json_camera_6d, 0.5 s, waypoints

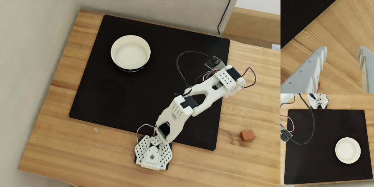R 272 -12 851, 24 25 94, 75 -67 -2, 24. Camera 853, 0 -39 -92
{"arm": {"position": [0.272, -0.012, 0.851], "rotation": [-0.621, -0.705, 0.344, 0.746, -0.665, -0.017], "gripper": 0.024}}

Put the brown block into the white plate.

{"arm": {"position": [0.313, 0.105, 0.824], "rotation": [-0.241, -0.884, 0.401, 0.965, -0.262, 0.003], "gripper": 0.047}}
